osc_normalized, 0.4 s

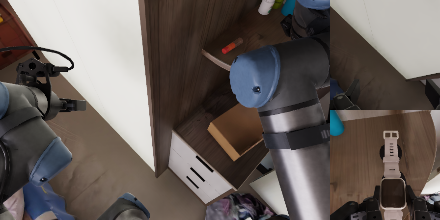R 485 -357 554, 38 -45 -81, -79 -62 -3, 37. L 379 284 414, 48 -1 -88, 0 -100 1, 88. Camera 61 7 996, 47 -1 -88, 1 -100 2

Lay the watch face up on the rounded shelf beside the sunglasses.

[0.427, 0.063, -0.293, 0.066, 0.092, 0.105, 1.00, 0.000, 0.000, 0.000, 0.000, 0.000, 0.000, -1.00]
